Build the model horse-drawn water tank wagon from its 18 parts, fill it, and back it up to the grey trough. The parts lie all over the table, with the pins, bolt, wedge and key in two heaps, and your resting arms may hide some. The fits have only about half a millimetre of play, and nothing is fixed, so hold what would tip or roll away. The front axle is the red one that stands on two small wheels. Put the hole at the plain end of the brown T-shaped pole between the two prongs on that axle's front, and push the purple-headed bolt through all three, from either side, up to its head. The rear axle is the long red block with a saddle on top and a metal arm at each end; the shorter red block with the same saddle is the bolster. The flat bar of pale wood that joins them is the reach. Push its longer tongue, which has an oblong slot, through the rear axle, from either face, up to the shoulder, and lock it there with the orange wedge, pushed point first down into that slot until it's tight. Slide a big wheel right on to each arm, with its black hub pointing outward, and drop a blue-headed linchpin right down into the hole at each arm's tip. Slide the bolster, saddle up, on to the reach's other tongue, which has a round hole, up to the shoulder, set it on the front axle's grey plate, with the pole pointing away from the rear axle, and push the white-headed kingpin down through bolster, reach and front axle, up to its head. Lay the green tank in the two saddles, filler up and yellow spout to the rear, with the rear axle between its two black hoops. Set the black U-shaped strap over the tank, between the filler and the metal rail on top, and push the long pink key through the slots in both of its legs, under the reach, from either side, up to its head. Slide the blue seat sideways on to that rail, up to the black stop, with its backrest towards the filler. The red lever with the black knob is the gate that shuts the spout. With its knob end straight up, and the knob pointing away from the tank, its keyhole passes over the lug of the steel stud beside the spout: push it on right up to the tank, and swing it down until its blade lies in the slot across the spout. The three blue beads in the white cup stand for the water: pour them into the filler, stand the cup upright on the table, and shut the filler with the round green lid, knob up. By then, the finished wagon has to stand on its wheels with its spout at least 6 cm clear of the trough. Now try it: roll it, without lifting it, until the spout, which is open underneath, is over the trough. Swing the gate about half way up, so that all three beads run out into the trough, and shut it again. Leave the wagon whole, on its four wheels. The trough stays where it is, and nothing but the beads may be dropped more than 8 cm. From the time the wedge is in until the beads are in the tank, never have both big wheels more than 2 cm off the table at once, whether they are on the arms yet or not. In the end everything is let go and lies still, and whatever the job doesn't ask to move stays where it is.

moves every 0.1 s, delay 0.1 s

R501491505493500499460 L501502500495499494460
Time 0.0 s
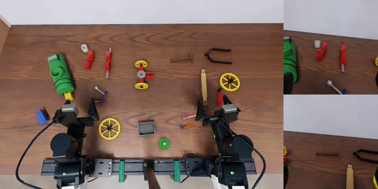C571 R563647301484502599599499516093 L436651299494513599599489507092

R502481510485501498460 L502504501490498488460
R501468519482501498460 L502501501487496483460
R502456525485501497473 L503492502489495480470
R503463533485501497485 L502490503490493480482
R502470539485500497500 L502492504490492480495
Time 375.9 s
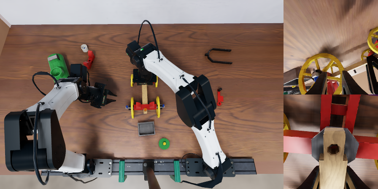C571 R501687330495600500600505503024 L465679310562577511526466590017

L474502535523517516500
L474502534523517517500
L473501534522517517500
L472501534521517518500
L471501535521517518500
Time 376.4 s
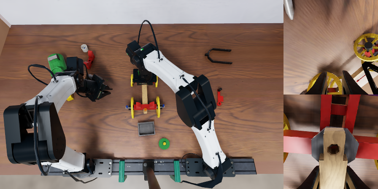C571 R501687330495600500600505503024 L458680319554582518549452573017

L471500535520518519500
L470500534520518519500
L470499534519518520500
L469499534519518520500
L469499534518518521500
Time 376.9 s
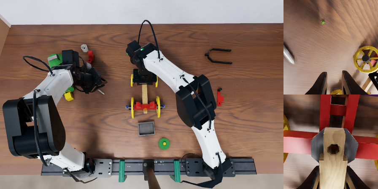C571 R501687330495600500600505503024 L450680329545586526570449549017

L468499533518518521500
L467498533517518522500
L466497533517518522500
L465497533516518523500
L465497532516518523500
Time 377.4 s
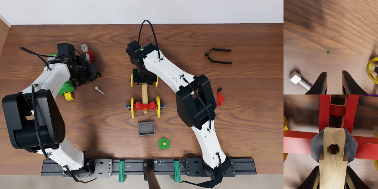C571 R501687330495600500600505502024 L442679338535588532586456525017

L465496532515518523500
L464496531514518524500
L464495530513517524500
L466495528512515522500
L470496524510512519500
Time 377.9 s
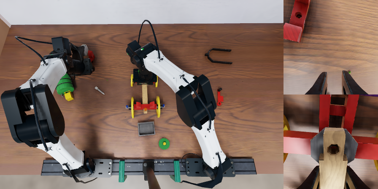C571 R501687330495600500600505502024 L432678348523588540597476497017

L473496521508510517500
L475497519507509516500
L476496519506507514500
L477496518506506513500
L478496517506505512500
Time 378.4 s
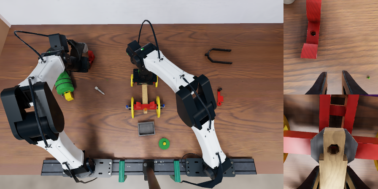C571 R501687330495600500600505502024 L428677352518588543598487485017

L478496516505505512500
L478496517505505512500
L480496515505503510500
L483497512504502509500
L485498511503500507500
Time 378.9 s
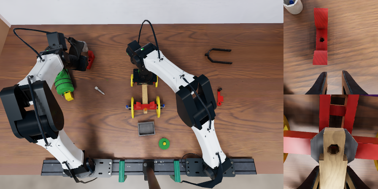C571 R501687330495600500600505502024 L425676354515588545597495478017

L485498510502500506500
L486498511502499506500
L486498511503499505500
L489499507502499504500
L492499504501499503500
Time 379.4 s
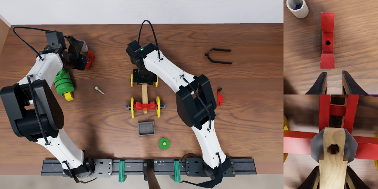C571 R501687330495600500600505502024 L423676356512588547597499478017

L496499503
L499499502
hold
hold
hold
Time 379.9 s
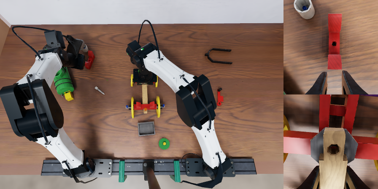C571 R501687330495600500600505502024 L421676357509588547598501478017

R500501499500500500532 L503510503501501500528
R500501500500500500532 L506520506501502500528
R500499499500500500520 L507527503499502499514
R498493499 L509531498496502499500
R497492500 L509527495496501499500
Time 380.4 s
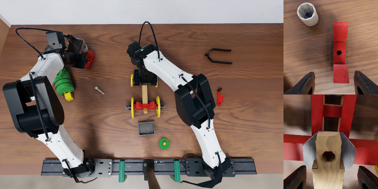C571 R502689330497600498600503502054 L420680361508586551598503478044

R497492500 L508523495496501499500
R497486500 L509520493496501499500
R497480501 L509518493496501499500
R497471501502498501500 L509515493497501499500
R494461503504496503500 L510513493497501499500
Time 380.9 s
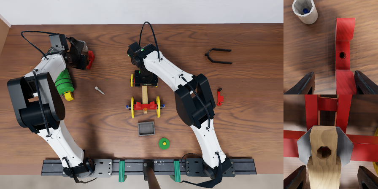C571 R503688328499600495600501502054 L419684362508586551598503478044

R493460503506490504500 L510512492497501499500
R494461500506485504500 L510512491496501499500
R494463496506479504500 L510512490496501499500
R494466493506474504500 L510512490496501499500
R495471490505471504500 L510512490496501499500
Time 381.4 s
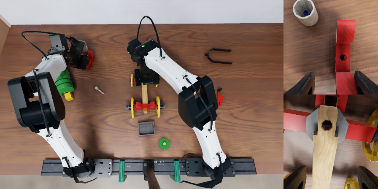C571 R503680327497600496598503518054 L420685362508586550597504478044

R498476486504470502500 L508510492497501499500
R500480485503470502500 L504506495
R500480485503470502500 L501502498
R500479486503470502500 L501501499
R499479486504470502500
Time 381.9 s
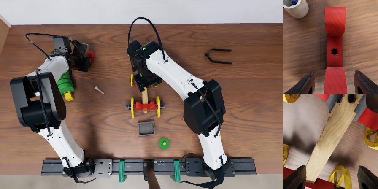C571 R505676321498600494587505550054 L422687360509587548597502477044

R500480485504470502500
R500481485503469502500
R500481486503469503500
R500482486503469503500
R501483485503470503500
